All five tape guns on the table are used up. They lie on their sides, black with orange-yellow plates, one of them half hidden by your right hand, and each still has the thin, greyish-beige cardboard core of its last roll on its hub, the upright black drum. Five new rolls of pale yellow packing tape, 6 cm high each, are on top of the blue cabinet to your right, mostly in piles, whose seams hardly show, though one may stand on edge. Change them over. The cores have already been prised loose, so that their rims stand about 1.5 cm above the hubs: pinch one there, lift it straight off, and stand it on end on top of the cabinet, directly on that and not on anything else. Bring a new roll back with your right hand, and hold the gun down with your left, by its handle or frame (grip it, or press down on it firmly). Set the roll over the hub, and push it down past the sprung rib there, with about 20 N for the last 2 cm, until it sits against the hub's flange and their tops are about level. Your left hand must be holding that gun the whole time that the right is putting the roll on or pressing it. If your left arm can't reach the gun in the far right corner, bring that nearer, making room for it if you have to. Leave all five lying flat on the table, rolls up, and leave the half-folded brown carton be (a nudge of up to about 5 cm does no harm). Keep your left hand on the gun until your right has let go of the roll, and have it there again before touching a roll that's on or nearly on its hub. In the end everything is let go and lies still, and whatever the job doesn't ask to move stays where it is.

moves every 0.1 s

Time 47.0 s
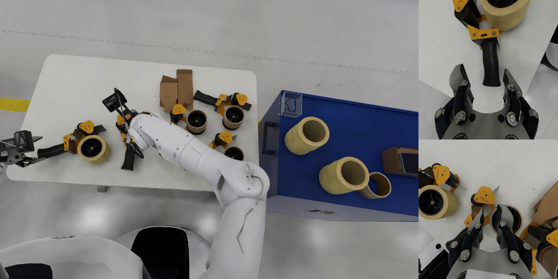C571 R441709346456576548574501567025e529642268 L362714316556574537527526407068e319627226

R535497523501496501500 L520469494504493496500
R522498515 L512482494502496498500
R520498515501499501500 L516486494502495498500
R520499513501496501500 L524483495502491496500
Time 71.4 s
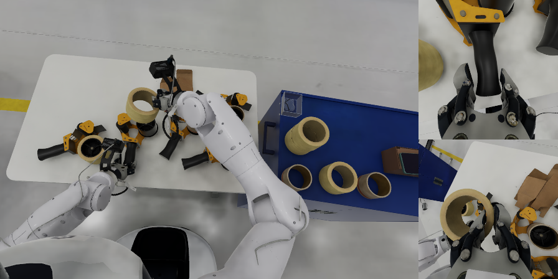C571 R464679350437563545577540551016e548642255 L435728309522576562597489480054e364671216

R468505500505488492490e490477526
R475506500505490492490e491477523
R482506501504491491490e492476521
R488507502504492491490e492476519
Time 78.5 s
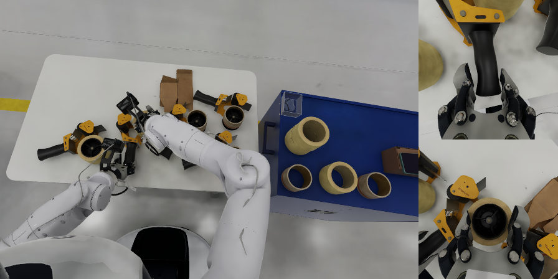C571 R448719351456574551571493570081e529634273 L435728309522576562597489480054e364671216

R501511497
R502508497
R502506497
R501505497
R501505497
R502505497
R502505497
R501505497
R501505497
R502504497
R502504497
R502504497
R502504497
R502504497
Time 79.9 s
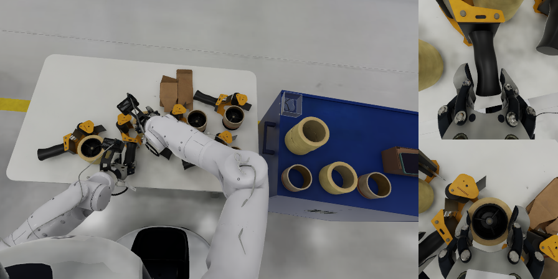C571 R448720351456574551571493571081e528634273 L435728309522576562597489480054e364671216

R503489497499500500460
R505474498499501500460
R502474501500501501460
R512477506500503502474
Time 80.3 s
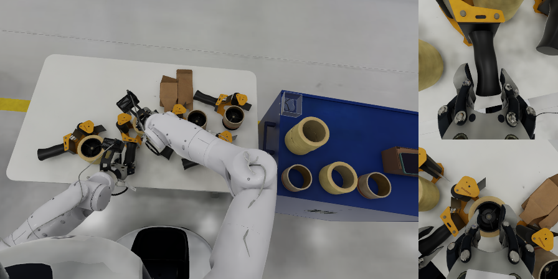C571 R450714350456575550571495570034e533631272 L435728309522576562597489480054e364671216

R526482506499506502486
R532481509500507502495
R532484508500506502500 L500500500500500500515
R534488507499507502500 L500500500500500499515
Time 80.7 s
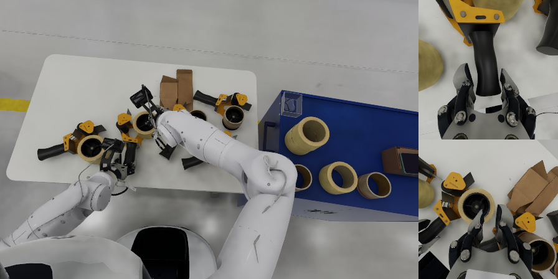C571 R463710351459575553577497564025e541628269 L435728309522576562597488480060e364671216

R535490508499507501500 L500500500500500500513
R534491507500506501500
R534492507500507501500
R534493507500507502500
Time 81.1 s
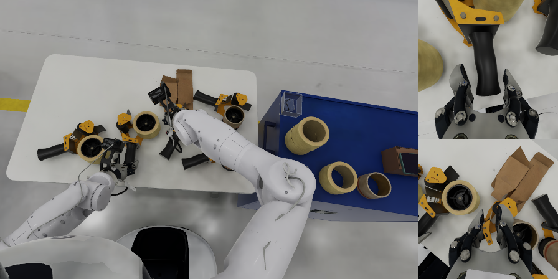C571 R477708352464575555583499556025e549626265 L435728309522576562597489480068e364671216

R534495507500507502500 L499488498
R536497506500507501500 L498475495
R534498505500506501500 L498469496
R533498505500506502500 L508472500501503499500
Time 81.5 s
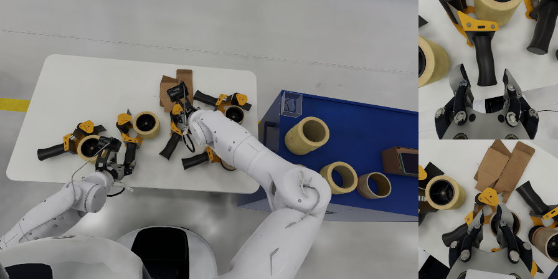C571 R492708353468575557588501548025e555625260 L435719307522576561597488479068e362670217

R535500505500507502500 L518474504502505499500e506501508
R536501505500507501500 L521474507502506499500e510502510
R533501505500507501500 L528483509501507499500
R529500505501506501500 L532492513501508499500
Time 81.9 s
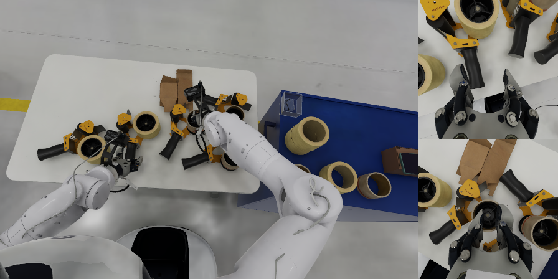C571 R505710354472575560592502540025e559624256 L445711310529575560595488470068e366671222

R528501505501506501500 L536498512501509499500
R518500503500504501500 L522499508501505500500
R507498503 L523500508500506500500
R499496503 L528503510500509500500
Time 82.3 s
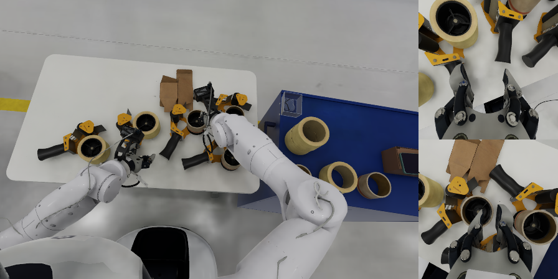C571 R512711354475575561593503536025e560624254 L456711313535574557591487460068e372671228

R499496503 L529502511500509500500
R499496502 L522502509500507501500
R499496502 L518502508500506501500
R499497502 L515503506500505501500
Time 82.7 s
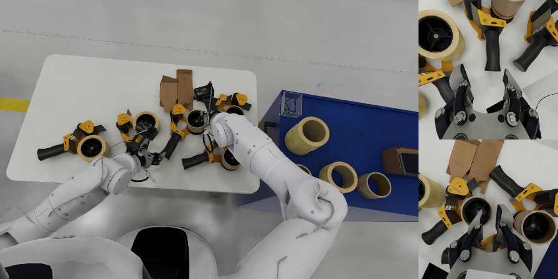C571 R512710354475575561593503536025e560624254 L465713316540575553586488451068e378670234

R499498501 L513503505500504500500
L511502504500504500500
L508502504499503500500
L507501504500503500500
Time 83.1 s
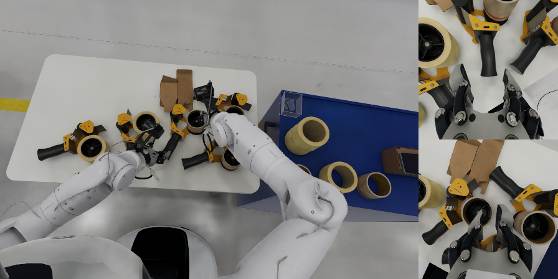C571 R511710354474575561593503536025e560624254 L469714317543575550584488447068e380669237

L507501503500503500500
L507502503
L507501503500502500500
L504500501
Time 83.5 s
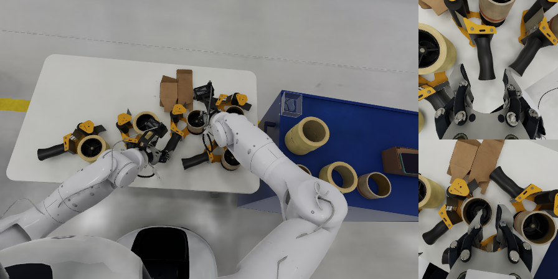C571 R511710354474575561593503536025e560624254 L471714318544575549582488444068e382669238

hold
hold
hold
R502512502 L503510502
R504524503 L504520504500501500500
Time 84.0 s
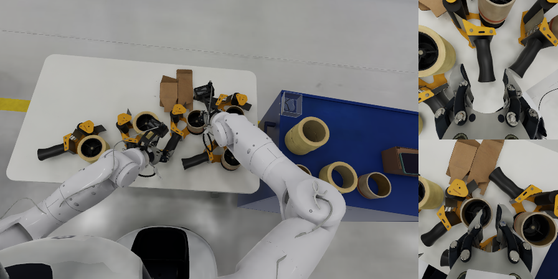C571 R512712355474574562593503536025e559625255 L472716319545575549582488443068e383669238

R503529501 L503526503
R502527498 L503524504
R500515498500500499476 L503523503
R501507498500500499476 L503523503
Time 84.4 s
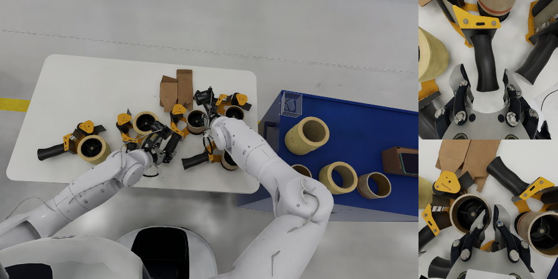C571 R512719355475575561593503535009e557628256 L474726321545575548581488443068e386668239

R500502500500500500487 L502515501499500501460
L501505500499500501460
L501499501500500500460
L501499500500500500460
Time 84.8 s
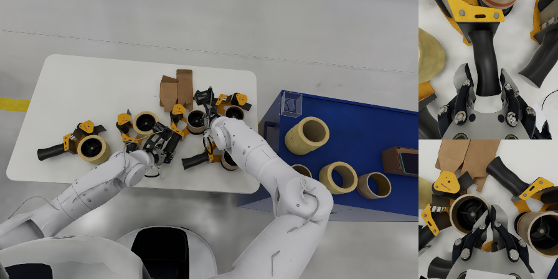C571 R512720355475575561593503535004e557628256 L474729321544576548581488443054e387668239

L501499500500500500460
L501499500500500500460
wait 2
L500499500
L500498501
R500491499 L500498501
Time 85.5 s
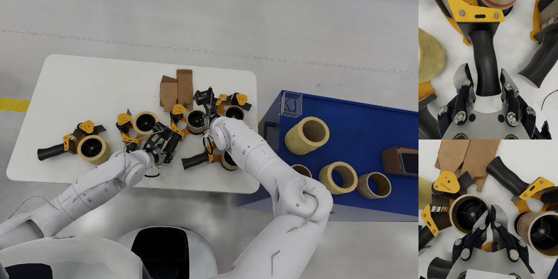C571 R513719355475575561593503535004e557628256 L474728321544576548582488443054e387668239

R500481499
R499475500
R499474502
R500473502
